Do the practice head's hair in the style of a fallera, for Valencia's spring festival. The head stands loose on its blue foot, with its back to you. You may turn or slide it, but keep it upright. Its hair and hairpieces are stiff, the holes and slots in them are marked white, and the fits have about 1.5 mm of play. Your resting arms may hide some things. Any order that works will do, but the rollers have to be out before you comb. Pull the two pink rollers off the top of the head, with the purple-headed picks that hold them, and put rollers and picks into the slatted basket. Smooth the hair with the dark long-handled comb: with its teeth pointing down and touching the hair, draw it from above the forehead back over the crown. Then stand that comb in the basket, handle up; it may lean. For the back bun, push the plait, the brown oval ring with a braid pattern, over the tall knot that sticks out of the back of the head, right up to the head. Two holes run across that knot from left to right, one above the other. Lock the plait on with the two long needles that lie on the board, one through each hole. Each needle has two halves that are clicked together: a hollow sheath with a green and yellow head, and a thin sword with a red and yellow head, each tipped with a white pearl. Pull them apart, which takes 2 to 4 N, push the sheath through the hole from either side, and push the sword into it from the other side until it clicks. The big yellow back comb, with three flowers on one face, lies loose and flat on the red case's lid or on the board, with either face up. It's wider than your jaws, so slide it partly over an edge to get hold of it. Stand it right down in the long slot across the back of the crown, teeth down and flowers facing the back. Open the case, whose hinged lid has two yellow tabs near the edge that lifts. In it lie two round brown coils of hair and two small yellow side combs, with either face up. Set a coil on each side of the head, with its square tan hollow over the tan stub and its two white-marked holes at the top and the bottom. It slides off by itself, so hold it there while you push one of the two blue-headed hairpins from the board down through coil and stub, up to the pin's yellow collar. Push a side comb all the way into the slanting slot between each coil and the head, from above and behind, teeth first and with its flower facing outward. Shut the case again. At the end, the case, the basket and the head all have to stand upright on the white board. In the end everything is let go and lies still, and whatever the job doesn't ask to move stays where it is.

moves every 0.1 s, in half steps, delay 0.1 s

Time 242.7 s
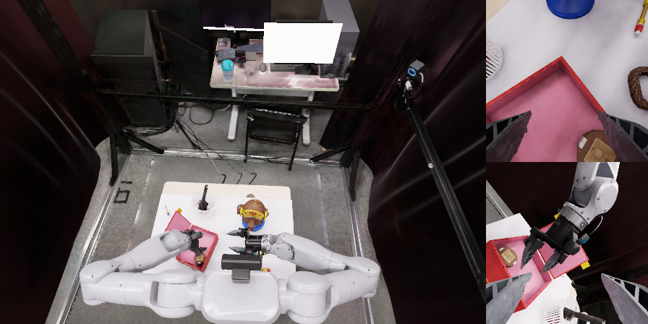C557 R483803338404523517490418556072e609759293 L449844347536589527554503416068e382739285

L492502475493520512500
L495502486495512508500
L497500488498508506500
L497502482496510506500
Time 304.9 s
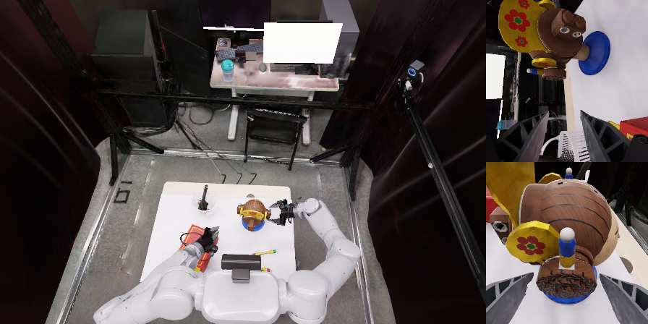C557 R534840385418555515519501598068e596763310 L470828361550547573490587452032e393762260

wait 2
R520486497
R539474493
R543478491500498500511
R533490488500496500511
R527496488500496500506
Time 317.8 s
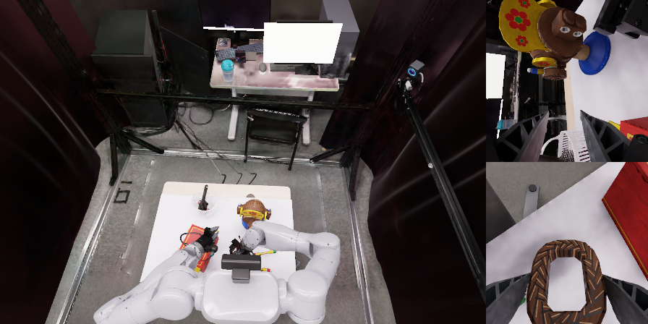C557 R491856330459588476431486571068e583768319 L470828361550547573490587452032e393762260

R511484521521490489490
R513484519521490489490
R517486523521490485490
R513484521519490487490
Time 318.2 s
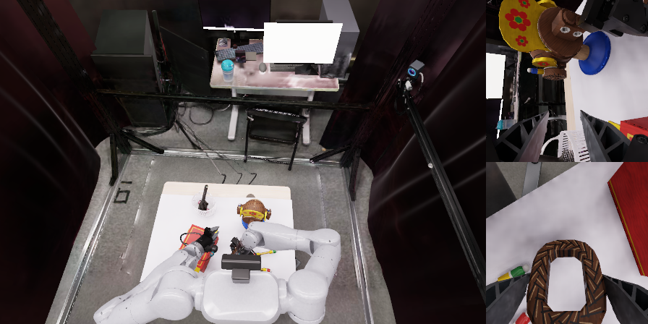C557 R494854334469594488425483564068e583764321 L470828361550547573490587452032e393762260

R511484521521490487490
R513484521521490485490
R511484519519490487490
R511484521521490489490
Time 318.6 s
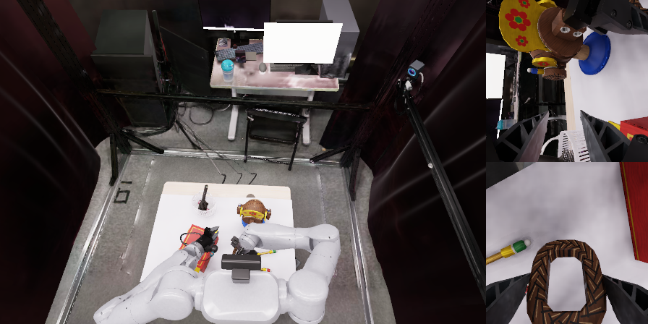C557 R497851338479598501419482556068e582761325 L470828361550547573490587452032e393762260

R513486521521490487490
R511486519519490487490
R509484521521490487490
R513484521521490485490
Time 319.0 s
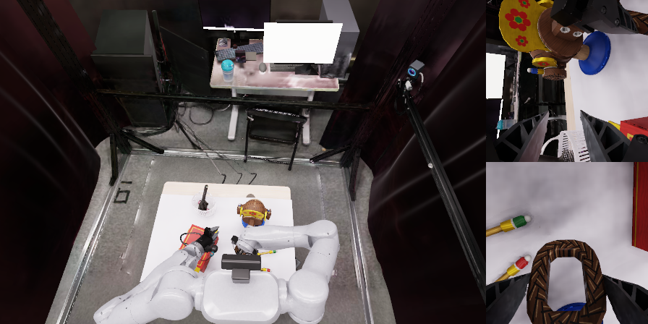C557 R500849343487598515414482548068e580758328 L470828361550547573490587452032e393762260

R511486517519490487490
R511486521521490487490
R513484521521490485490e478474525
R511484519519490487490e478474523
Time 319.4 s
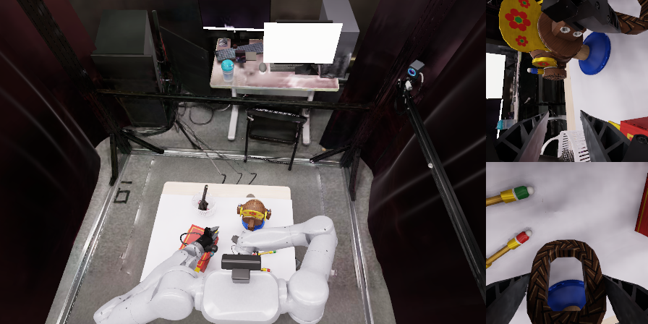C557 R503846347495596529410484540068e577755331 L470828361550547573490587452032e393762260

R509484521521490487490
R511486521519490487490
R509488517517490489490
R507490513513494493490
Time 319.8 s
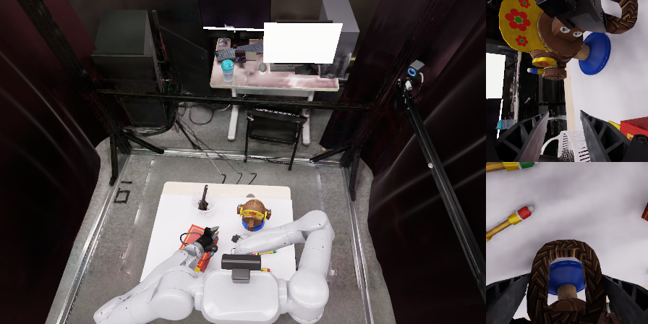C557 R505844351501591542406487531068e573751335 L470828361550547573490587452032e393762260

R507492511511494493490
R507490514513494491490
R507490513513494491490
R505490510513494493490
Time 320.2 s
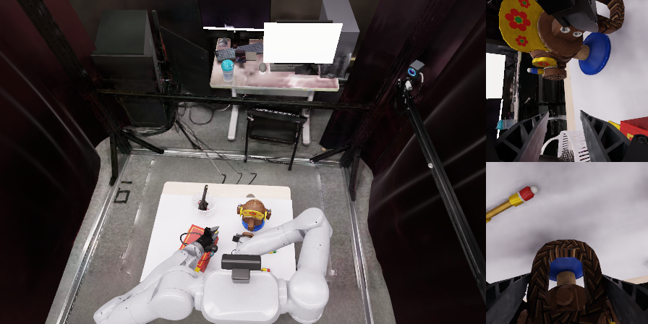C557 R507842354505586550404490526068e570749336 L470828361550547573490587452032e393762260

R507492511511496493490
R504494506506498494490
R501496508504498496490
R503496510504498496490
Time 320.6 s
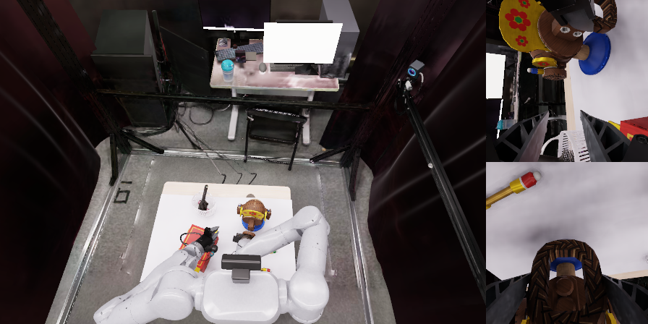C557 R508841355507583555403492523068e568748338 L470828361550547573490587452032e393762260

R505496512
R505496512504498498490
R505496512
R505498510504500496490
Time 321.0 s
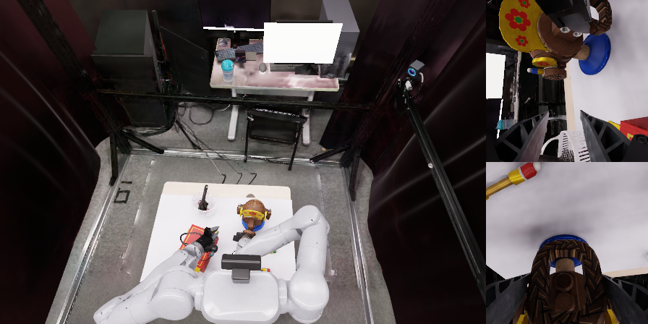C557 R508841357507582557403493522068e567747338 L470828361550547573490587452032e393762260

R505496510e489490507
R503496510504498496490
R503496512504498498490
R503496512504498498490
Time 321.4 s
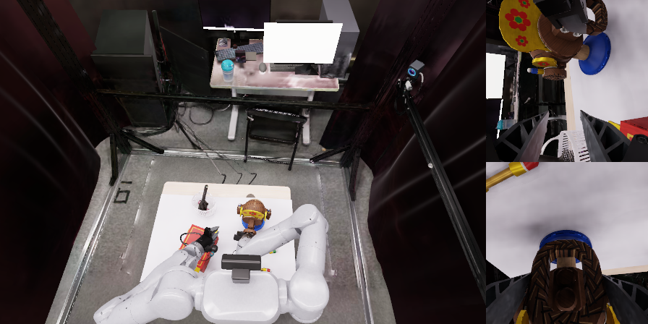C557 R509840359508580559402494521068e566746339 L470828361550547573490587452032e393762260

R503496512
R503496512504498496490
R503498508
R502498504
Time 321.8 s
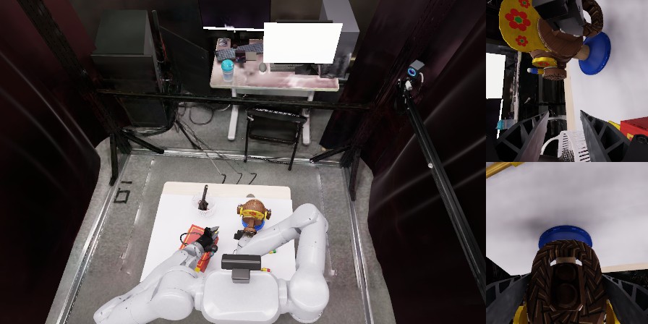C557 R510840361508579561402495519068e565745339 L470828361550547573490587452032e393762260

hold
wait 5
R502500504
R501500508502502502490
R502500506
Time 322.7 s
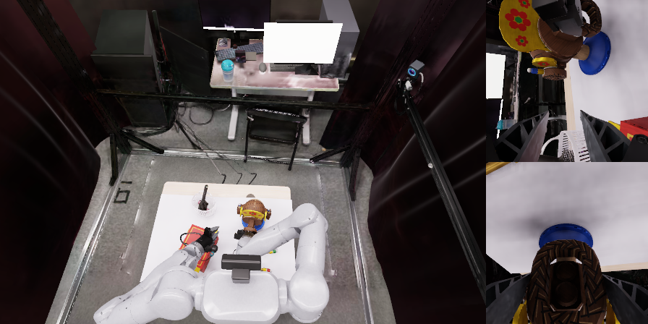C557 R510840361509578562402496519068e565745339 L470828361550547573490587452032e393762260

R502500506
R502500506
R502500506
R502500506
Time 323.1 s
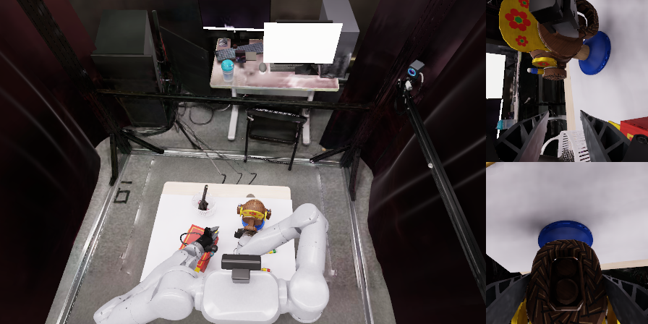C557 R510840363509578562402495520068e566745339 L470828361550547573490587452032e393762260

R501500508
R502500506
R503500508
R503500512
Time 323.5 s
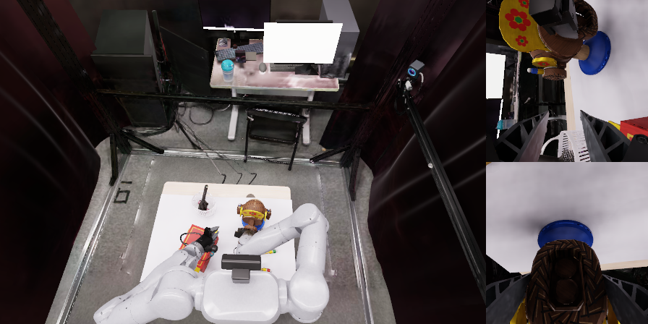C557 R510840363508578562402495520068e566745339 L470828361550547573490587452032e393762260

R503500514
R503498514500500500490
R500500500
R500500500
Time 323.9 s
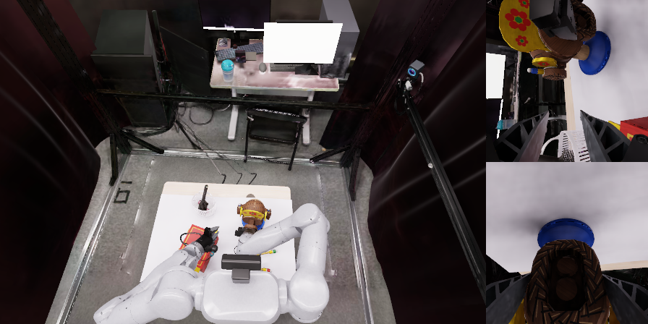C557 R511840365509578562402495519068e567744339 L470828361550547573490587452032e393762260

hold
hold
hold
R500500504
R501500508
